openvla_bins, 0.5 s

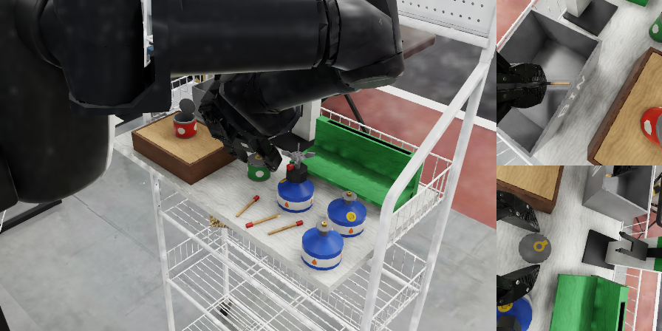R 23 -1 1135, 27 46 85, 85 30 -43, 60. L -40 -158 1338, 21 83 52, -95 6 30, 4. Camera 720, 0 -82 -57

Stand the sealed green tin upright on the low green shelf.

128 128 128 128 128 128 22 128 127 128 128 128 128 52
